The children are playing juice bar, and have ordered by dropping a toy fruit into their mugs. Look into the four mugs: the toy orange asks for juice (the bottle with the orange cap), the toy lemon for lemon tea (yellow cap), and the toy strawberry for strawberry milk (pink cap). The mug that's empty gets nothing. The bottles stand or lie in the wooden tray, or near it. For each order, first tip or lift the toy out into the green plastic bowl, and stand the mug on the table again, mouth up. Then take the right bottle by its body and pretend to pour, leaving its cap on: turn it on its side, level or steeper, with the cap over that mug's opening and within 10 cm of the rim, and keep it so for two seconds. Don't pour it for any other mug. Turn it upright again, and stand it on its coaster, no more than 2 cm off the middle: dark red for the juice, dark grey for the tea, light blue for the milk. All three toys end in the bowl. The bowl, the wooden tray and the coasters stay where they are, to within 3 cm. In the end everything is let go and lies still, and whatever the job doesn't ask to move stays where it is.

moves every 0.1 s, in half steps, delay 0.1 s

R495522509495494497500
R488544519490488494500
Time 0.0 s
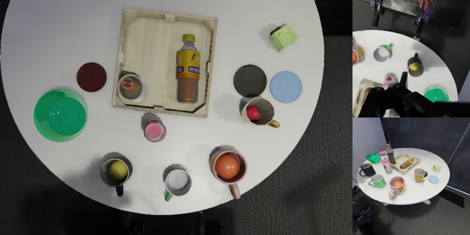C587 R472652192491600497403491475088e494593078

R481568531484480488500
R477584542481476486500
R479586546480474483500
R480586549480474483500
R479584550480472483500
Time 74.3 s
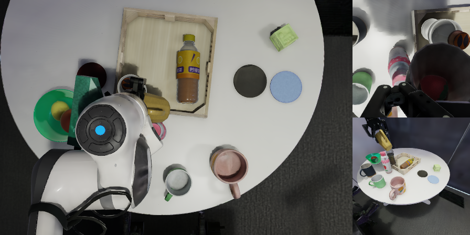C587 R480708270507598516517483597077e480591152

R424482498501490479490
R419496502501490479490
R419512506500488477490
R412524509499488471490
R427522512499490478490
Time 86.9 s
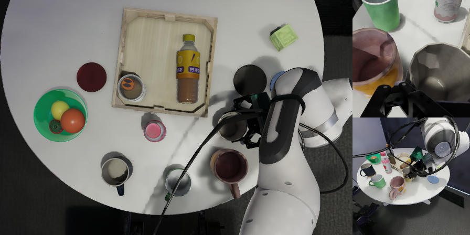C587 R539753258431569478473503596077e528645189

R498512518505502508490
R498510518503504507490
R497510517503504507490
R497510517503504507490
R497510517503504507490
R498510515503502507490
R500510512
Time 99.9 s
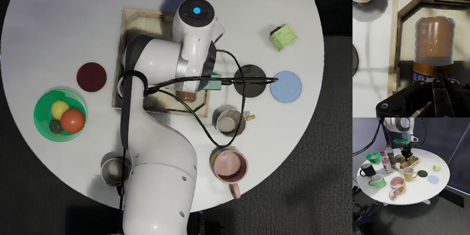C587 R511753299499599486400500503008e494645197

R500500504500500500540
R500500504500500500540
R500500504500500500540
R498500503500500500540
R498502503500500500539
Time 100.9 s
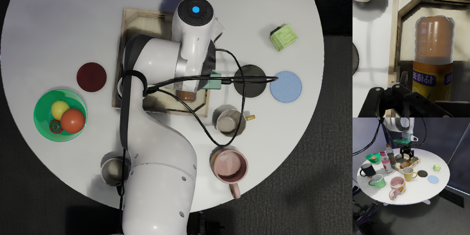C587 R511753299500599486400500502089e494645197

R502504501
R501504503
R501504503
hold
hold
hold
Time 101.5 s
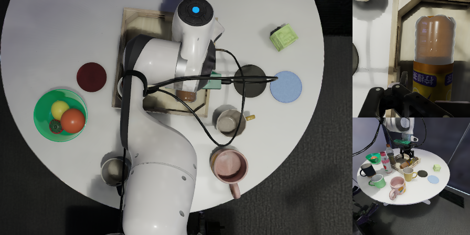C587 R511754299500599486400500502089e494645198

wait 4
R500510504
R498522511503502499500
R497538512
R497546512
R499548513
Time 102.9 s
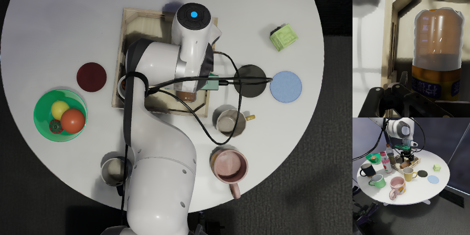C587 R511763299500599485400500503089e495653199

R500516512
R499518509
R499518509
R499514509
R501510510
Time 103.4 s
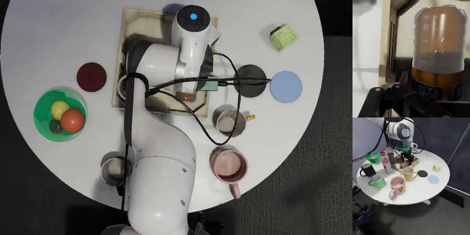C587 R511766299500599485400500503089e495654199

R501504510
R500502512
R500502512
R499502509
R500504507503502499460
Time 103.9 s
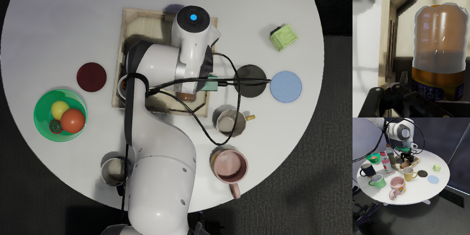C587 R511766300500599486400500503089e495655199

R500504504502502501460
R499502502500502500460
R499502502500502500460
R499500502500500500460
R497500501500500500460
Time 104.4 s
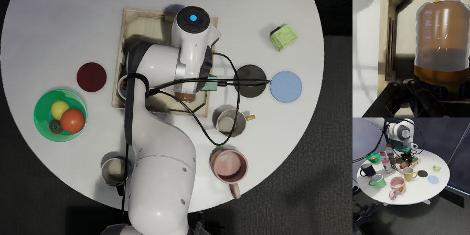C587 R511767300500599487400501504058e495655199

R497500501500500500460
R497500501500500500460
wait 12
R501486498
R501472498
R502454497
R504434498
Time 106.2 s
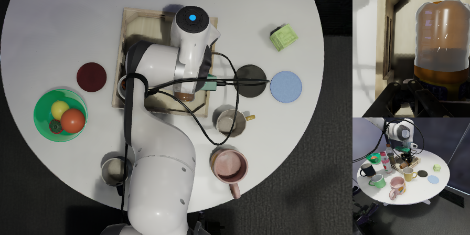C587 R510766301500599487400500504058e495655199

R505424496
R505420491
R505430484
R505444480
R506460475
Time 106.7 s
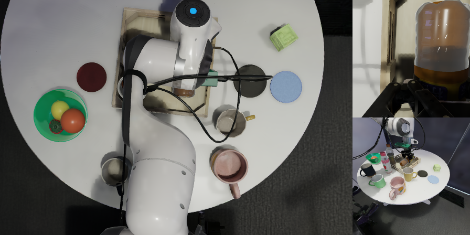C587 R510758303500599489400500504058e495652199

R507470474
R507476474
R507476474
R506474475
R506472478
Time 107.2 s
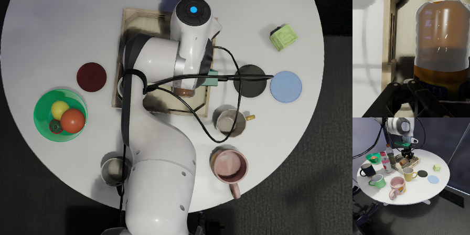C587 R510757303500599489400500504058e495650199

R506474478
R504482482
R503492483
R503502488
R501508494
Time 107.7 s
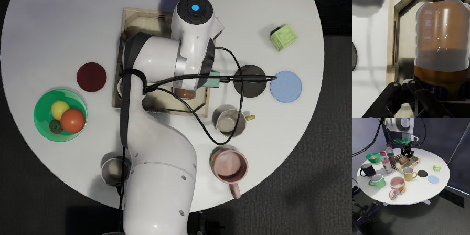C587 R510753301499599487400500505058e494646198

R503510499
R501508506
R502504508
R503502511
R503502511
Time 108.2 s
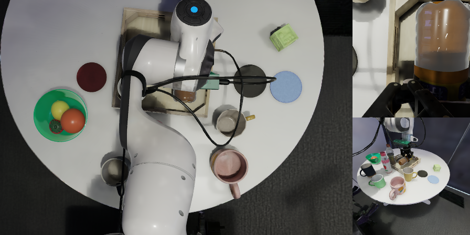C587 R510754299500599486400501504058e494645198

R503502511
R503502511
R501502510
R502502508
R501504506
R501506506
R501506503
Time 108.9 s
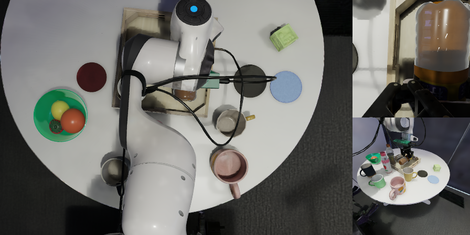C587 R510753300500599487400501504058e494645198

R501506503
R502504501
hold
hold
hold
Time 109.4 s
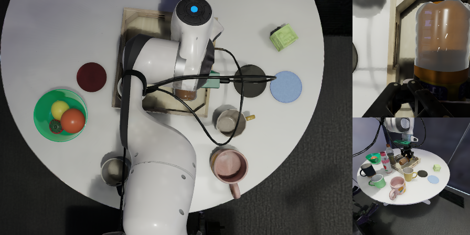C587 R511754300500599487400501504058e494646198

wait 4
R492476483499496502490
R487454468496494502490
R479418443495488504490
R471386414492484505490
R463364388488480504490
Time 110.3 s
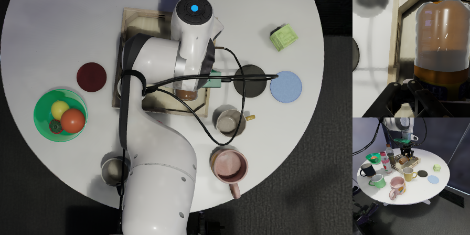C587 R510750299500599487400500500058e494642197

R467388397490484505490
R463388381487482506490
R464394372485482505490
R463392362482478506490
R470416385488484504490
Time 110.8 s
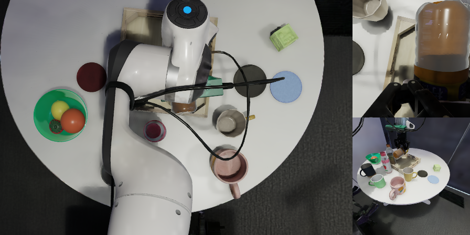C587 R506731288500599483401498488058e491622188

R465416378487482506490
R463416365487478506490
R461426357485476505490
R461432357485476505490
R462440359487478506490
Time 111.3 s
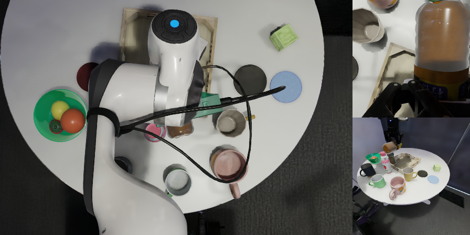C587 R500717272500597477403494475058e489608177

R471456383488484504490
R472466384490484505490
R472470382488482504490
R470472373488478504490
R474474390491482504490
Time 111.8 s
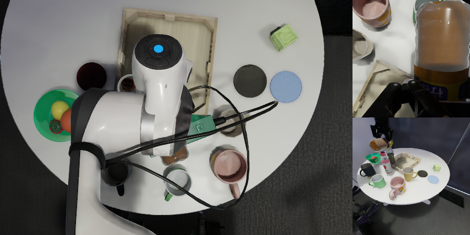C587 R496711258500596472407490466058e489599167

R472482389491482504490
R472492384491480504490
R472502377488478504490
R476502394491482504490
R477514399493484503490
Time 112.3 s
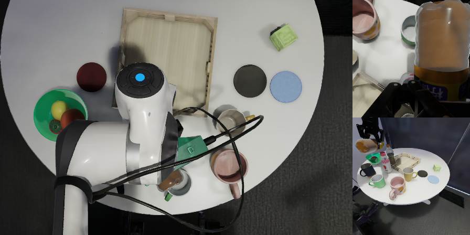C587 R490711240502594465413485454058e488593158

R478524402493484503490
R476536398495482504490
R480530415496484502490
R481536416496484502490
R481540416496484502490
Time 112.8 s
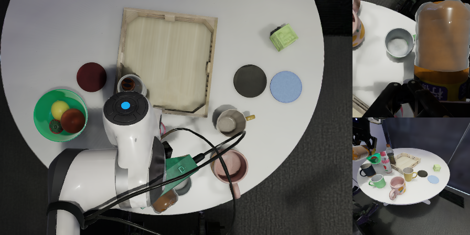C587 R486717227504592460418480446058e487590153

R482540419498486503490
R483540421498486503490
R485536430499488502490
R488528439499490502490
R493518451499492502490
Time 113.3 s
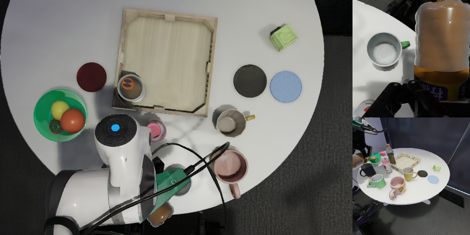C587 R482726216506590458423477440058e486590152

R494514456502494501490
R497510463502496501490
R496510465502496501490
R496508465
R497506467500496500490
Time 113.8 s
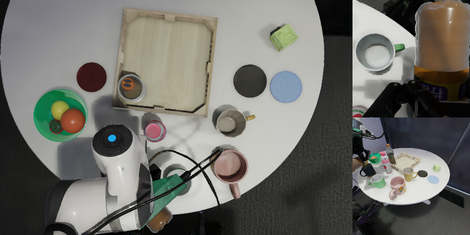C587 R481730212506590457426475438058e486590152

R496506469
R496506469500496500490
R498504473
R499502476
R501498479
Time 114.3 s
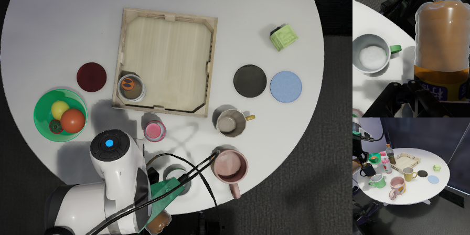C587 R480732209507590456427475436058e486590152

R502498482
R501496484
R500494488
R500492493
R501494498
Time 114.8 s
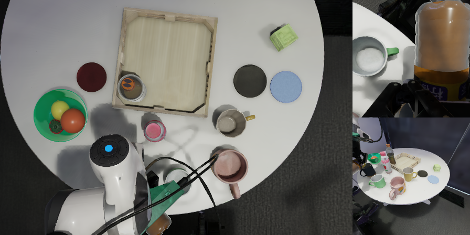C587 R480732207507590457428475436058e486589151

R502496501
hold
hold
R502504501
R502504501
R502504501
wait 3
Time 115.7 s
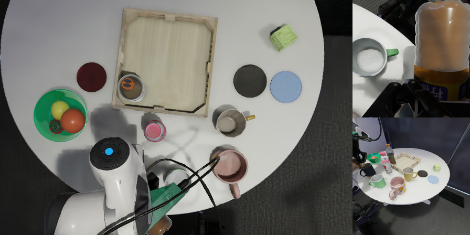C587 R481731206507590457428475436058e486589149

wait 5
R500500504
R500500504
R500498504
R500498504
R500498504
hold
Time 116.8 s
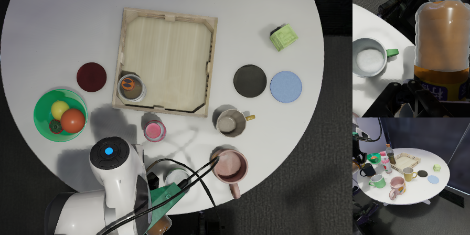C587 R481732207507590457427475436058e486589150

hold
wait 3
R512486515506500506490
R526472530514502511490
R542460549523502519490
R553448559529502525490
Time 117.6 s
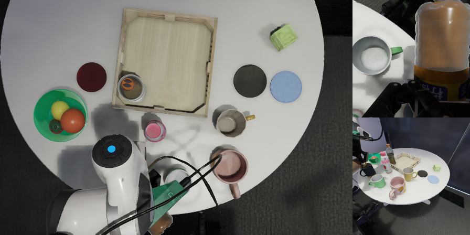C587 R482731210506591460427477436058e486589149

R549444554530502528490
R547442553532502529490
R544444555533500530490
R540450553532500529490
R545456556533500530490
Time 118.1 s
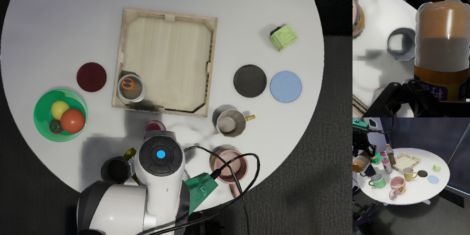C587 R493723222493597476428478434058e491587144

R549460561536500529490
R544466558534500528490
R548472563537500527490
R551476566537500527490
R546482563534500525490
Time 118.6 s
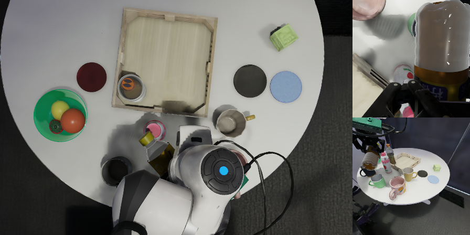C587 R502718233477597494430480432058e494586142

R554488568535500524490
R559494576536500525490
R554498573533500523490
R559500576536500522490
R561500580537502523490
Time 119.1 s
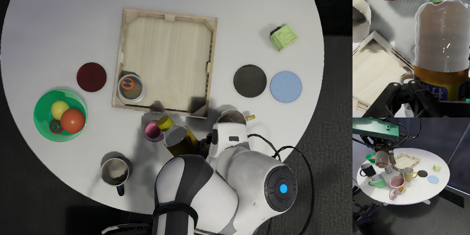C587 R511716244463592514431482430058e497587146

R554500573533500523490
R560500574533500523490
R560498579535500526490
R554498573533500523490
R558498578536500525490
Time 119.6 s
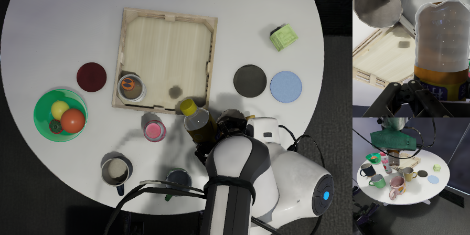C587 R520716256452582531431486429058e502592154

R560498582538500526490
R554498576535500524490
R559500581537500523490
R561500584539502524490
R552498579537502523490
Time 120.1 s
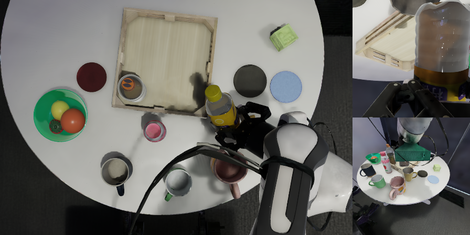C587 R530716268442567546431489428057e510599164

R557504582539502524490
R561508584541502525490
R557508579539502524490
R560522579537504523490
R560532579537504523490
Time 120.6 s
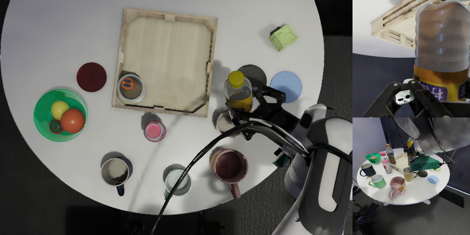C587 R539718280435549558431492428057e520611172

R561538580539504524490
R561548580539504524490
R563554576540504522490
R557548568537504520490
R551548562534504516490
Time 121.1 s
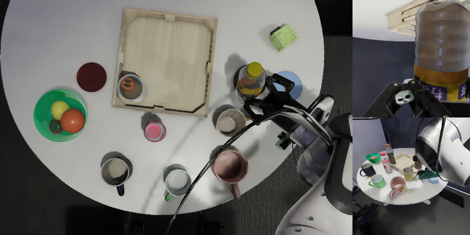C587 R548728291431531565430494429057e532629179

R548544555531504514490
R538524545526504511490
R534520537523504509490
R529518529522504506490
R525506525518504504490
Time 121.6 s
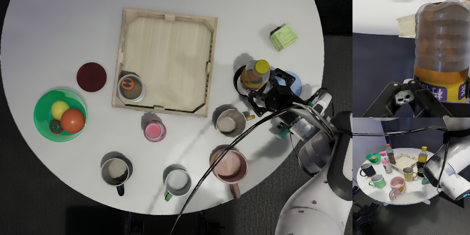C587 R552739297429520568430496428057e539648182

R522506521517504506490
R523506516516506505490
R521500515516506505490
R520500513514506504490
R521498511514506504490
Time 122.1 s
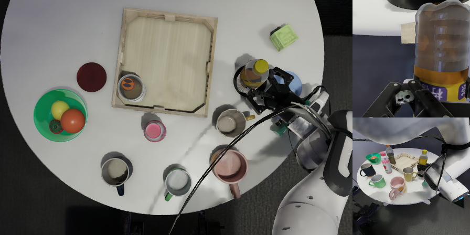C587 R553745298429518568431497428057e540656183

R520496510514506504490
R520494510514506504490
R520500510512506503490
R519506507512506503490
R519510507512506503490
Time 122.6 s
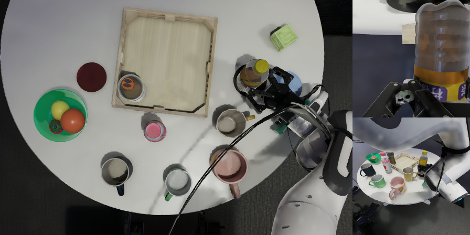C587 R553746299429517568431497428057e541658183

R517510506511506502490
R517510506511506502490
R516510505509508501490
R516510505509508501490
R517510503507508500490
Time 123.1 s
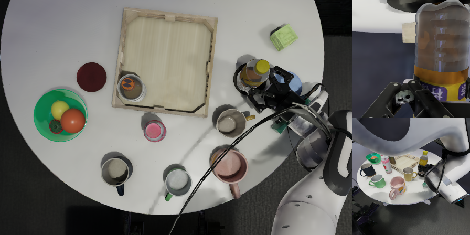C587 R553746299428515568431498428057e541660183

R517510503507508500490
R515508502507506500490
R515508502506506499490
R513510501506504499490
R511508502
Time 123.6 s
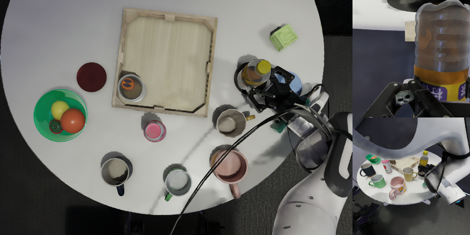C587 R554746300429513570430499429057e542661182

R507508500
R506510499
R506510499
R506510499
R504510498499502497531
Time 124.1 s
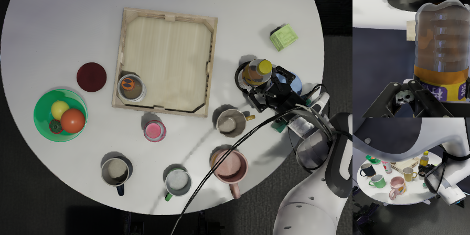C587 R555746300430512570429499429057e542662182

R504508498499502497531
R504508498499502497531
R503504499501502498523
R503494499500500500514
R503488502500500500505
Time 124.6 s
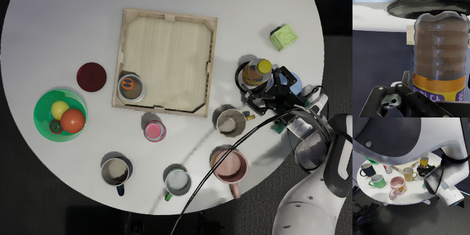C587 R555748299430513570429500430086e542663182

R502488504
R501488503
R499492502
R498494499
R498494499
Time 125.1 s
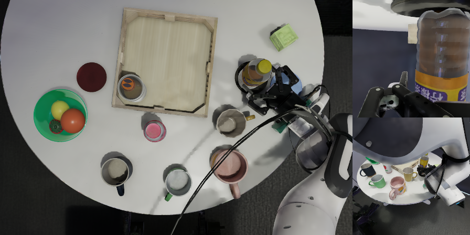C587 R556747300430513571429501430089e542663182

R498494499
R498496499
R513494482
R528492466
R545480446
R556470429498500503500
R540472438
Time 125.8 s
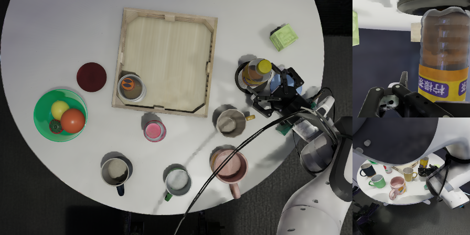C587 R560746298431513572428501431089e544661181

R520446437485500512500
R497420440476500520500
R471408447466500528500
R458402451461502530500
R451412454461502530500
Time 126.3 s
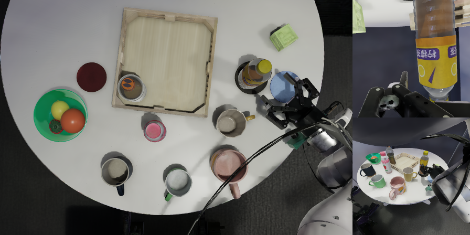C587 R566735290432512573426487434089e546650177

R448428454462502528500
R451446458463504526500
R454460460464504525500
R458472462464506525500
R461478464463506522500
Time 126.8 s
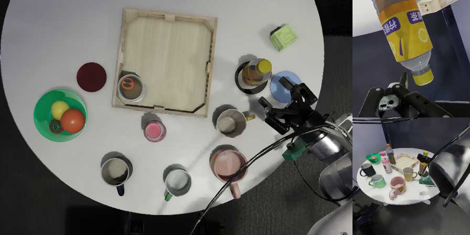C587 R559721286432513572430460441089e542633174

R460488466462506524500
R462496467462506524500
R459502468461506525500
R459508468458506526500
R457510467457506528500
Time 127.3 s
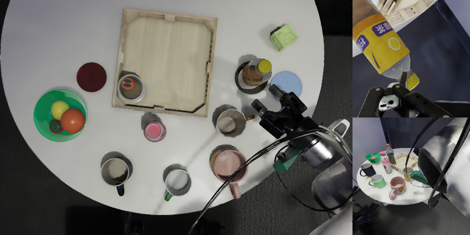C587 R554718282432515572436440452089e538626173

R455510466453506530500
R455510466453506530500
R455508466452506532500
R455508466452506532500
R455508466451508531500
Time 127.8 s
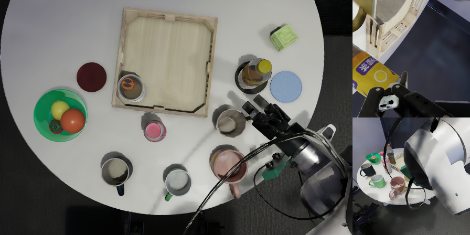C587 R546719278432518571452416475089e535620172

R455508466451508531500
R454508465451508531500
R454508465451508531500
R455508463451508531500
R456510464449508530500
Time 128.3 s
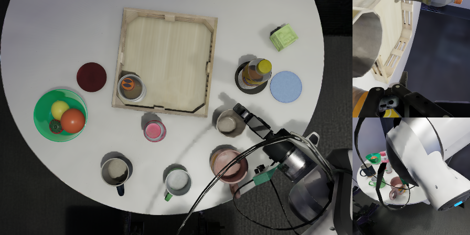C587 R538720273431522569471404502089e531615170

R456510464449506530500
R456512464450506528500
R455514466450508528500
R455516466450508528500
R455518466450508528500
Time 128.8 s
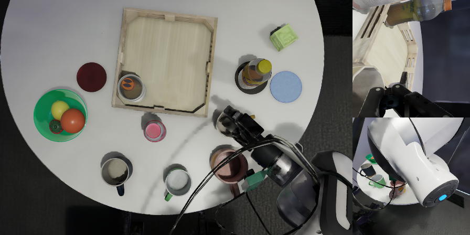C587 R530722268429527565492405531089e527612169

R455520466448508527500
R458520465448510527500
R457522467447510526500
R457522467447510526500
R457524467447510526500
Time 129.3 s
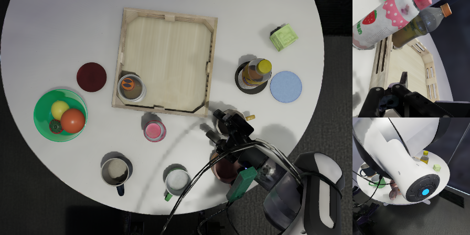C587 R522726264428532561513419557089e524609169

R457526467448510524500
R457528467448510524500
R457528467448510524500
R457528467446510523500
R459528468447512521500
